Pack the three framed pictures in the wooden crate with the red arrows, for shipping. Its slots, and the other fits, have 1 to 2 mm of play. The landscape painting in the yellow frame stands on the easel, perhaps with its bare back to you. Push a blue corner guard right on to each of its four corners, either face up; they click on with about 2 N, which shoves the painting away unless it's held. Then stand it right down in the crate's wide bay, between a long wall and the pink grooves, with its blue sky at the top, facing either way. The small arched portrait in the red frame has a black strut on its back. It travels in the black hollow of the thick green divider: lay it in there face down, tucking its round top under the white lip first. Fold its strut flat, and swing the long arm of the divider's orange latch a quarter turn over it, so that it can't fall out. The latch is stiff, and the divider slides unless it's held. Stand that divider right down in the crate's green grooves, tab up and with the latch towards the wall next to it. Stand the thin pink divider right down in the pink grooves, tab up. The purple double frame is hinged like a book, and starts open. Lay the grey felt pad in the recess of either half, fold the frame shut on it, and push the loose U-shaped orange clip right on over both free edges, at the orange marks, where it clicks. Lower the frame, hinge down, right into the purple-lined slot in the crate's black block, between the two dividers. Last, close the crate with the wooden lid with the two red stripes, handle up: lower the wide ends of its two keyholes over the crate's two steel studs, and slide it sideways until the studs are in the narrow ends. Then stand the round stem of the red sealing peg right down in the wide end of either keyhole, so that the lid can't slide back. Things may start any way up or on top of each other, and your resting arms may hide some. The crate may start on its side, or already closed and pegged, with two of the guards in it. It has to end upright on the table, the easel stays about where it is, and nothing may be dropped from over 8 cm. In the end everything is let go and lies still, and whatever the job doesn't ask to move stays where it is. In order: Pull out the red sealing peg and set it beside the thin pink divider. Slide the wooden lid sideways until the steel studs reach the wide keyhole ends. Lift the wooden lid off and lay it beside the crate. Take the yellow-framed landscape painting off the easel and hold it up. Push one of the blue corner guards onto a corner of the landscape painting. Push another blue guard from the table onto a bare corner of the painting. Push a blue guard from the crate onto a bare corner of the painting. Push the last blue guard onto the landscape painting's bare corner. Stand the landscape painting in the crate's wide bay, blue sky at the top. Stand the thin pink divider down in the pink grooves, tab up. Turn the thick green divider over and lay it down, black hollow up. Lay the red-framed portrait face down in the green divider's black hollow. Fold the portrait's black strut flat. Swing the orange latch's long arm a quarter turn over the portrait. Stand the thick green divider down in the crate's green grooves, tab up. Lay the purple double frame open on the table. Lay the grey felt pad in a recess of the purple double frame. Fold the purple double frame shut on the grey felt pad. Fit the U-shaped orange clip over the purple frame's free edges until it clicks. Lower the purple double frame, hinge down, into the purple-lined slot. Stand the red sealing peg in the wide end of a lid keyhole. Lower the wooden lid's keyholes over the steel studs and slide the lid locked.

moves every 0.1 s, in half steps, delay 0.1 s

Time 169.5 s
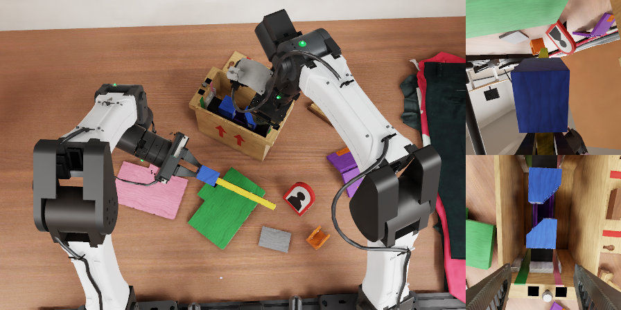C570 R520689343477597511545501590055 L493690306587535466544474586012

hold
hold
R499512503501502497500
R496526502501504497500
R496536500501506497500
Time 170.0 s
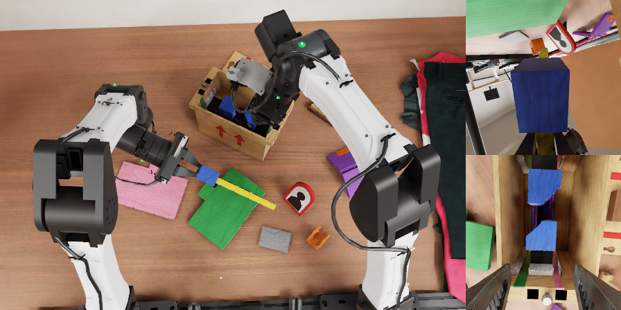C570 R519690344476596512544500590055 L493690306587535466544474586012

R497536499498506496500
R500526500500508496500
R499516503501508497500
R501516502501506497500
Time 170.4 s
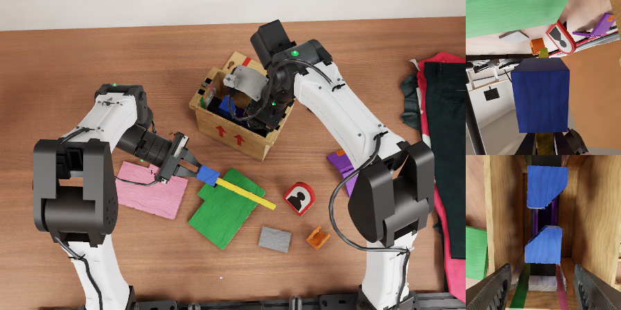C570 R518695343476597511545500589055 L493690306587535466544474586012

R502516504501506497500
R502516504500504496500
R501516502498504496500
R501516502
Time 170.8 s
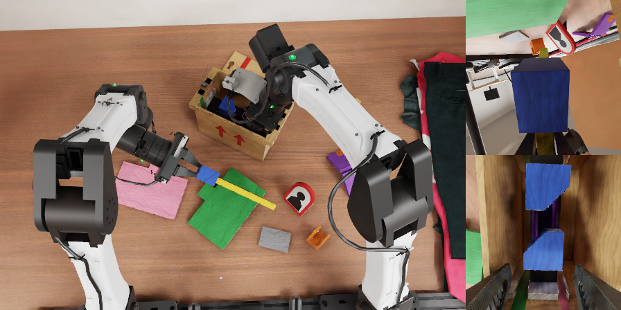C570 R517698343476596512545500589055 L493690306587535466544474586012

R499514503
R501510502
R501506502
R503504501
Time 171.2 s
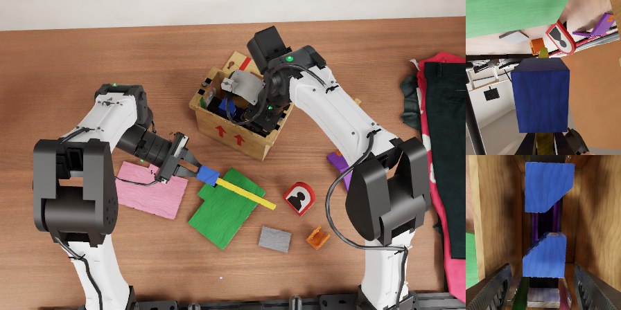C570 R517699344476597511545501589055 L493690306587535466544474586012

R503502501
R503502501
R503502501
R503502503
R503502503
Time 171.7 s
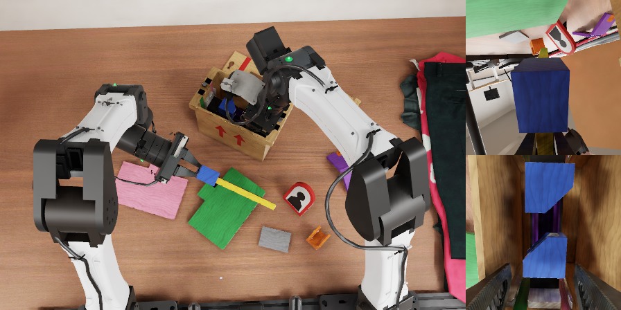C570 R516699344477597511546501589055 L493690306587535466544474586012

hold
hold
R500498500501500502460 L494492492512504501490
R500498500501500502460 L489482485525510502490
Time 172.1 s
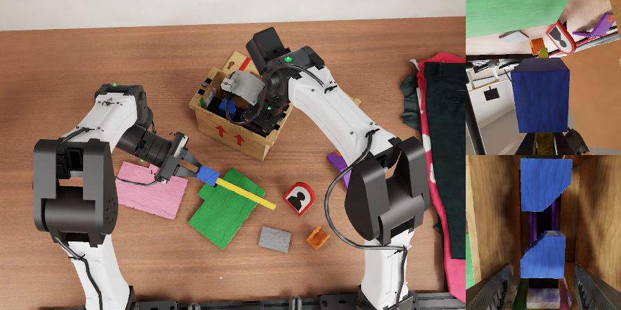C570 R517700344478597511547500588045 L493690306587535466544474586012

R500498500501500502466 L482478480538516502490
R502498499500500500467 L478472473551520501490
R504474509506502504467 L479474468555524501490
R509450520510502508490 L480480465555526501490
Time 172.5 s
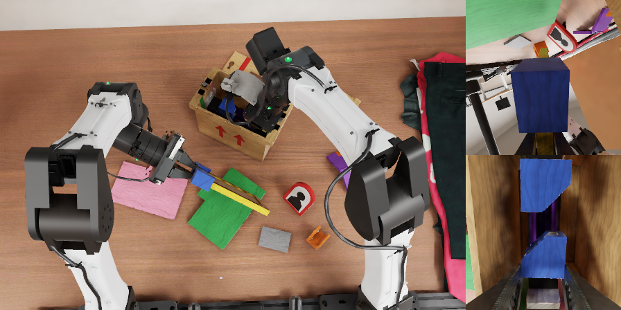C570 R517700344478597512547500588035 L490687304584542467550459576012

R511438519510502508490 L480488467554528502490
R508428516512502508490 L482492471555528501490
R511408519513502509490 L483492473556530503490
R518394520517500512490 L483492473556530503490
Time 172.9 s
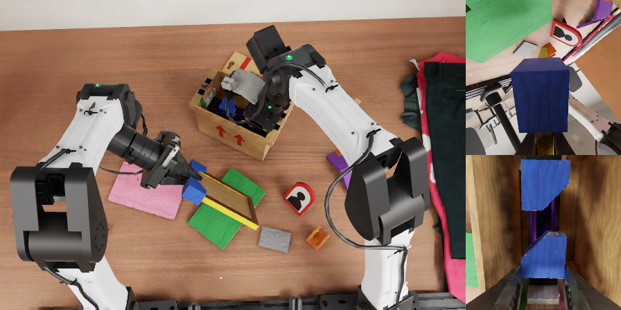C570 R517698344478597511547501588035 L487686302580550468558444559012

R536384525519498518490 L485492476550526503490
R554380526519496522490 L488494479545524501490
R563376526520494524490 L489496481538522502490
R546392523521492521490 L492498484529516502490
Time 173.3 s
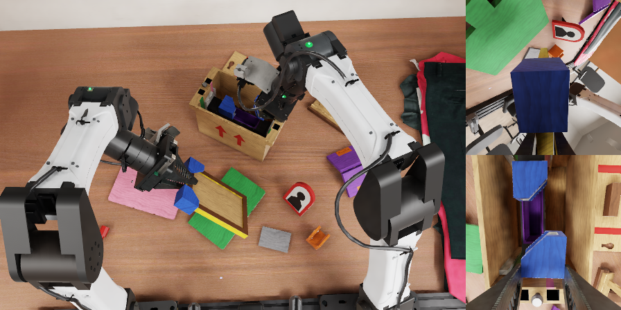C570 R524690346475596512549502587035 L485685300576558471565434538012

R534394511523490520490 L492496482536520501490
R528394498523490520490 L493494479543524502490
R506406495521488517490 L492490477549530501490
R485420496521488512490 L494488477552532502490
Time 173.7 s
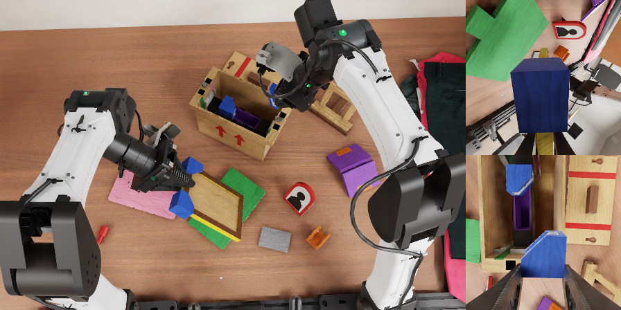C570 R530680348467593517547500588035 L484684299572564475569429517012

R480438496518490509490 L496490478554534502490
R486448498514492507490 L498492477554534503490
R488448499514494507490 L497492479553534504490
R491448500514494507490 L497492479553534504490
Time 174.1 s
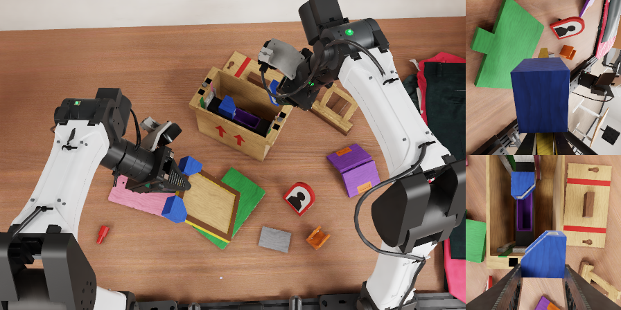C570 R529679347466592518546500589035 L482682298569570482570429493012

R493448499514494507490 L496494482551534505490
R494448501514494507490 L496494482551534505490
R494450501512496508490 L499494483552534507490
R496462500510496507490 L499496483552534507490
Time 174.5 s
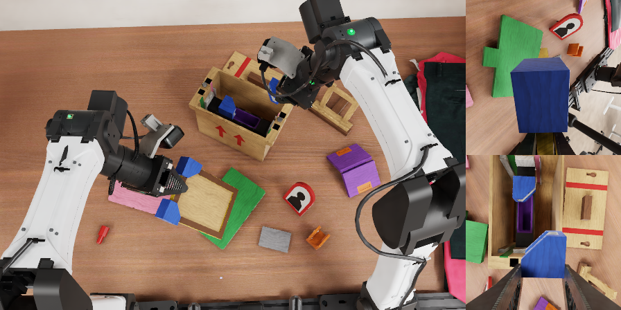C570 R528674348464591521545497589035 L481681297565576492569438463012

R497482497 L500496485552532507490
L499496487552532507490
R500508500 L500494487550532508490
R500508500 L501496488551532510490
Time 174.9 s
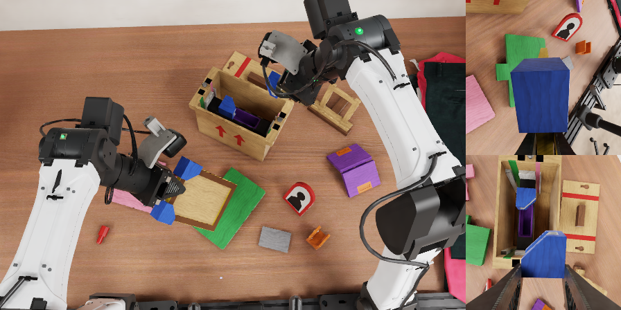C570 R528671347462589523543495590035 L480679297562578502565450443012

R502508499 L502496490551532510490
R502508499 L502496490552532511490
R502508499 L503498492550532512490
R500508500 L504498494550530512490
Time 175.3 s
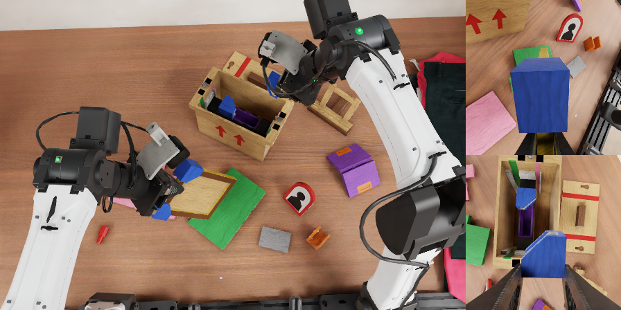C570 R528671347462589523543495590035 L480678297560579515558470424012

R500508500 L505498496550530512490
R502508499 L505498496551528514490
R502508499 L506498495551528514490
R502508499 L507498497549528515490
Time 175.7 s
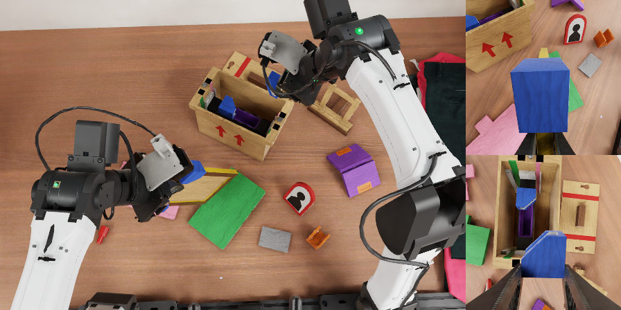C570 R528671347462589523543495590035 L480676298558576528549495413012

R502508499 L506500499550526517490
R500508500 L507500501550524517490
R502506499 L507500501550524517490
R502506499 L508500503550522519490
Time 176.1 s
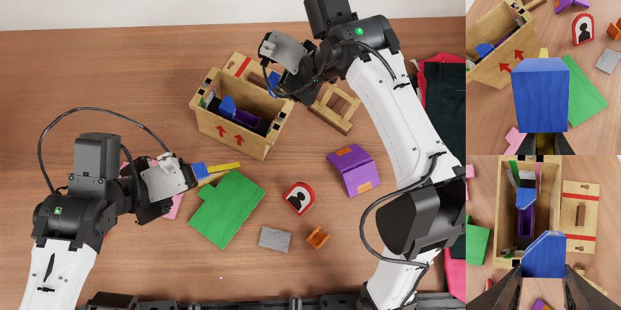C570 R528671347462589523543495590035 L481675299557571541538521410012

R500506500 L509502505549520519490
R500506500 L509502505549518519490
R500506500 L508502507549518519490
R500506500 L506502508549516521490
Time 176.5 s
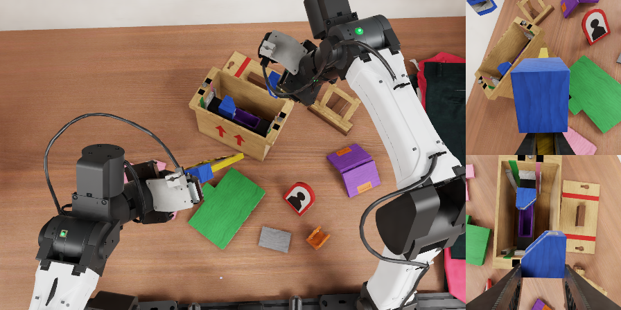C570 R528671347462589523543495590035 L482673302557561555526550417012

R500506500 L509502509549514521490
R500506500 L510502511549512521490
R500504500 L509502514549510521490
L509504514549508521490
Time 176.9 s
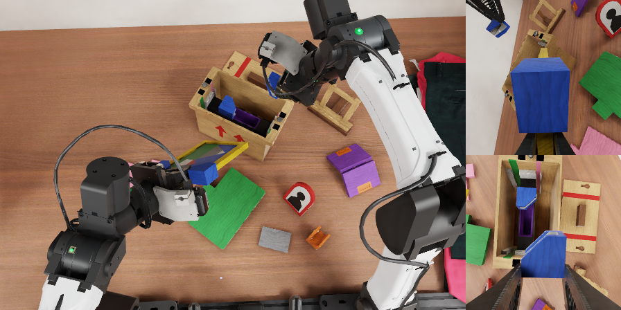C570 R528672347462590523543495590035 L484672304557551564517569430012

L509504515549506521490
L509504515549504521490
L509514520546502523490
L511524524542500525490
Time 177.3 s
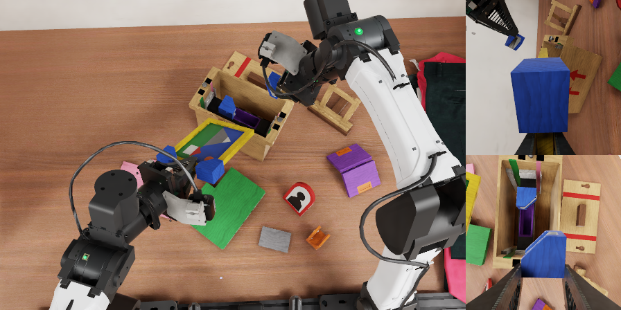C570 R528672347462590523543495590035 L487671308557536574508587451012

L512524525543498526490
L511524524545496526490
L509516524547494525490
L509514524546490523490
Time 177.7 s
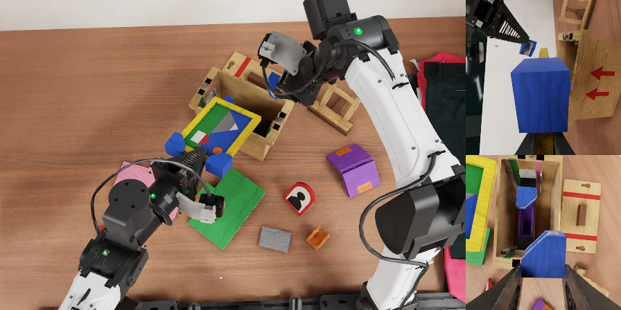C570 R528672347462590523543496590035 L492671314556518581499598479012

L509516524541488521490
L507520519531488519490
L503518516525488517490
L501512511522490514490
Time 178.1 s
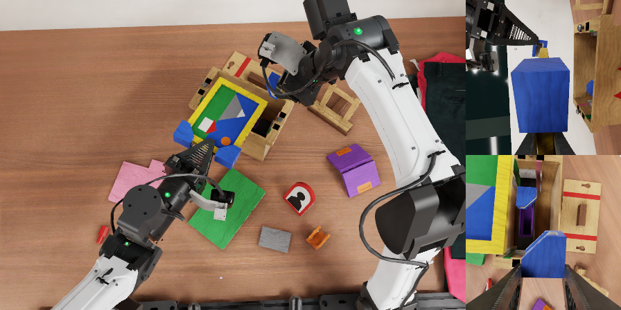C570 R528672347462590523543496590035 L494671318553506584493600498012

L498510510518490511490
L495512509516490510490
L494512507515490509490
L494510507515490509490
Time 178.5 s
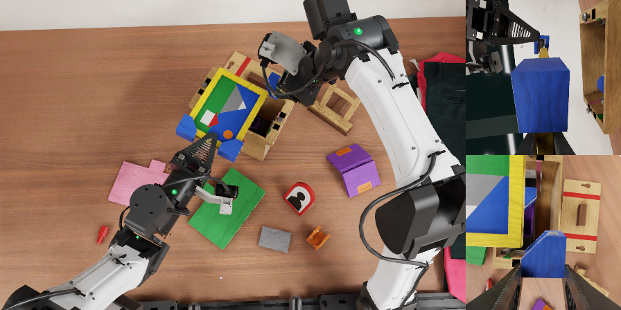C570 R528672347462590523543496590035 L495671322550498586488599509012

L494510501510492507490
L493508494504494505490
L493500490
L495498489
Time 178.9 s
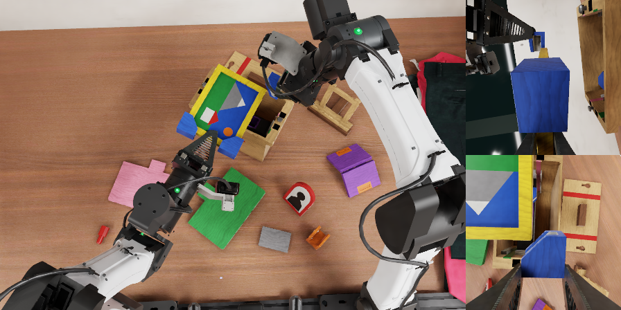C570 R528672347462590523543496590035 L495673323549497587485598511012

L495498489
L495498489
L494496492
L496492495
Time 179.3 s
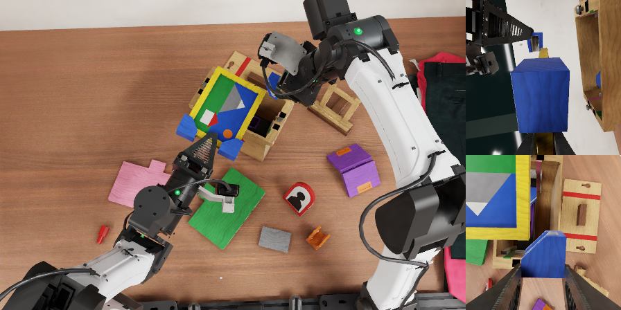C570 R528672347462590523543496590035 L495674322548498588484598511012

L498490496
L499490498
L499494498
hold
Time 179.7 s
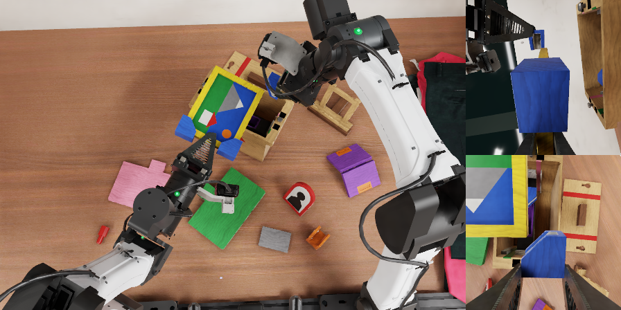C570 R528672347462590523543496590035 L495673322547496588485598512012

hold
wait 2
R501516497495500498490
R502530495492500497490
R502538495489500496490
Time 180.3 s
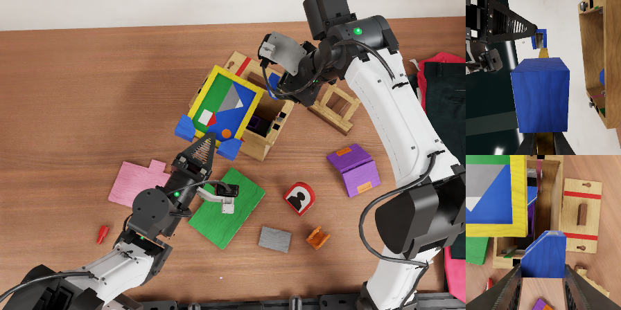C570 R528673347462590522543496590035 L495672322547496588485598513012

R504532494491500495490
R502526495494498496490
R498520492
R497516493
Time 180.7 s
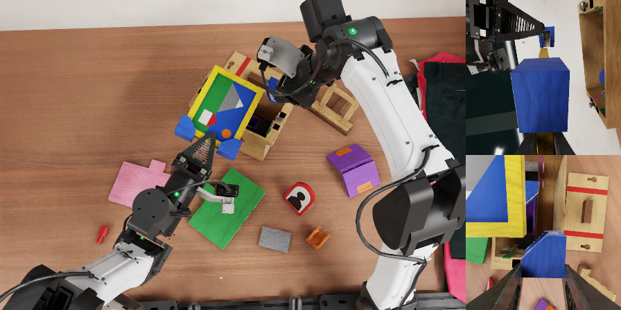C570 R528676347463591519543499590035 L495672322547496588485598513012

R494514492498496496490
R492496497504496498490
R491482500508498498490
R494482501508498498490
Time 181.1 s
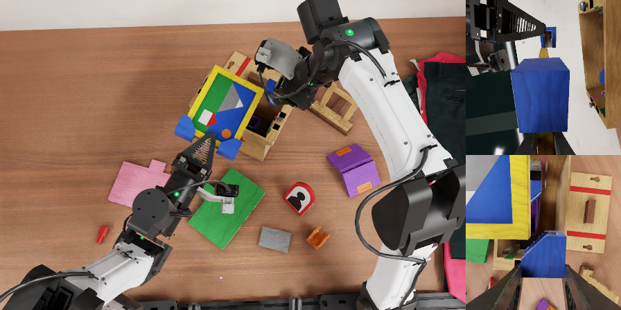C570 R527676346463591518542499591035 L495672322547496588485598513012

R496482502506498499490
R499482503507500501490
R500482504507500501490
R500482504507500501490
R500482504507500501490
R499482503507500501490
R499484503507500501490
R499484503505500502490
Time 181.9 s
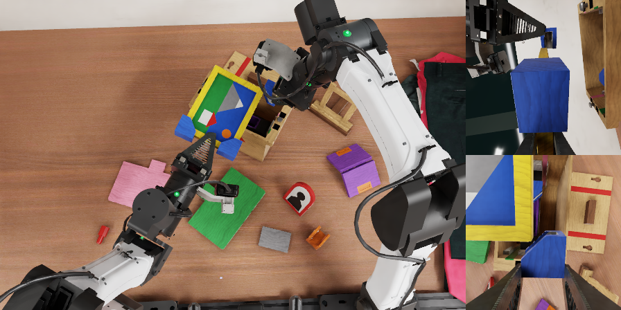C570 R527676346464591519542498591035 L495672322547496588485598513012

R500484500
R499486498
R499486498
R500488500
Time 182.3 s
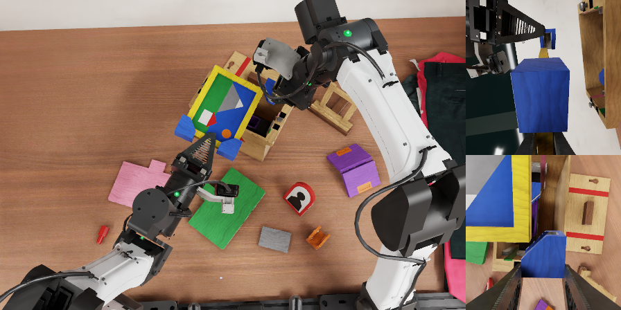C570 R527676347464591520542497591035 L495672322547496588485598513012

R500494500
hold
hold
hold
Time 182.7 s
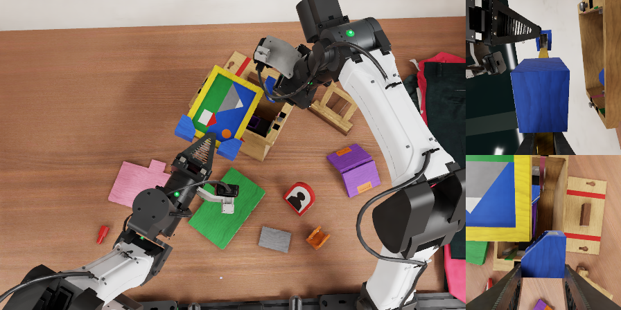C570 R526674347464591521542496591035 L495672322547496588485598513012

R497492503503500501490
R497482508505502502490
R494482507
R493488503
R488494497 L502500499
R484498494500500500490 L504500498
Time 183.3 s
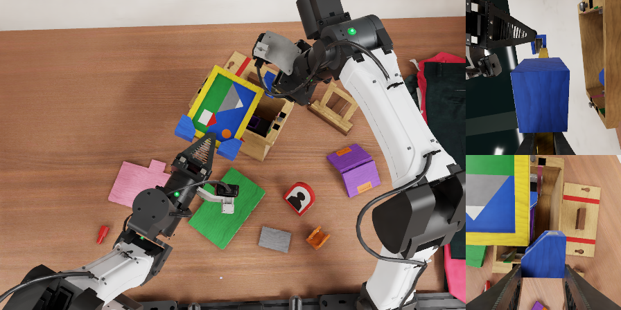C570 R525671348462590524542493591035 L495672322547496588485598513012

R477500489 L505502497500504500490
R466498483497498503490 L511502495
R458498480496496506490 L512500497
R449496475495496509490 L512498497500506500490
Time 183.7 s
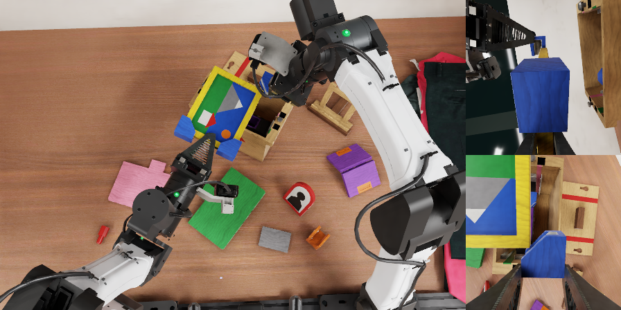C570 R525672348466591525543491590035 L494673322547496588485598512012

R442502465492492510490 L517498494500508500490
R437508459488488512490 L523498492500512500490
R438508456487486515490 L524498491500512500490
R437506454486484517490 L528496489500514500490
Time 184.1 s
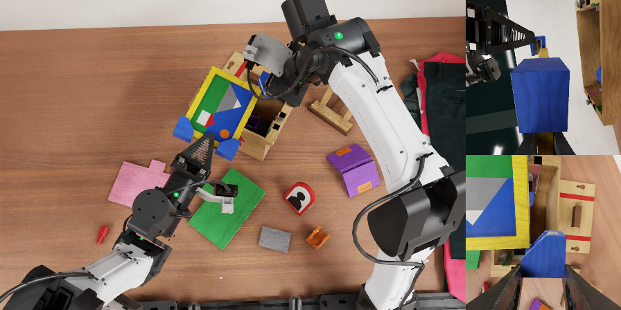C570 R524672348470591528544487589035 L494673322546497589484598512012

R433504451485482520490 L530496488500516500490
R442506456485484520490 L525496493502514499490
R448508460484486518490 L522496494502512499490
R454508462486488517490 L518496496502510499490
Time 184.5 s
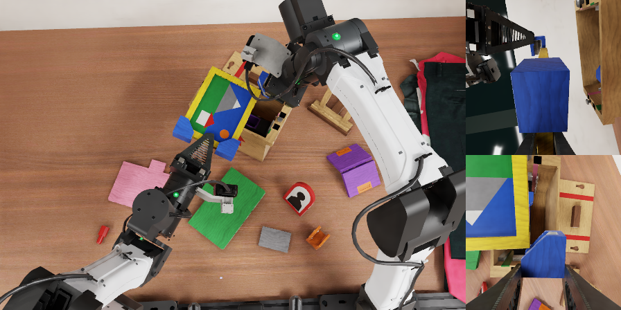C570 R523672348471591528544487589035 L493673322546497589484598511012

R457510465485490516490 L514496498502508499490
R463512467485490516490 L511496499502506499490
R469512470486492513490 L507496501
R469514470486492513490 L507496501502504499490
R467512471486492513490 L509496500
R466512469486492513490 L510496498
R467512471486492513490 L509496500
R469512470486492513490 L509496500
R467512471486492513490 L507496501
R469512470486492513490 L507498501
R470512472488492512490 L508498498
R471510476490492511490 L510498498
R470504479492490510490 L510496498
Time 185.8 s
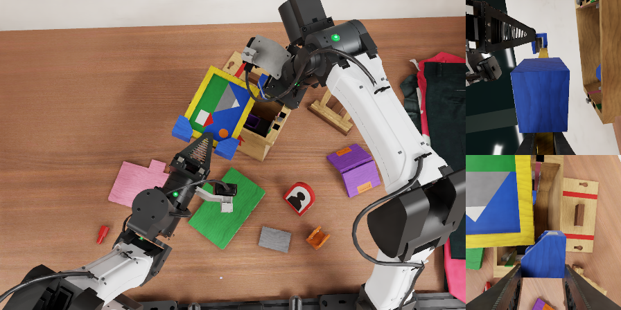C570 R523673347470592526545489589035 L493673322545497589484598511012

R471500480492490510490 L510496498
R472500482493490510490 L510496498
R471500485494490511490 L510496498
R471500485494490511490 L510496498
R470500483494490511490 L510496498
R472500482494490511490 L510496498
R472500482493490510490 L510496498
R472500482493490510490 L510496498
R472500482494490511490 L510496498
R471500485494490511490 L510496498
R472500482493490510490 L510496498
R483486486498492510490 L510496498
R493474490501496513490 L510496498
R514474502505500506490 L510496498
R534480511507504501490 L510498498
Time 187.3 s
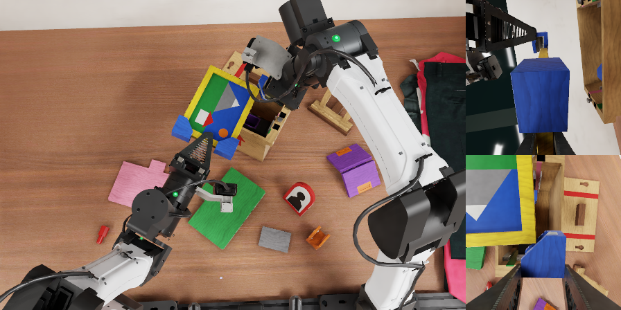C570 R523672346470591527546489588035 L493672322545496589485598512012

R532488512504504498490 L510502498
R539502513498500501490 L508504498
R544510515495498504490 L506504499
R547516516493496508490 L503502501
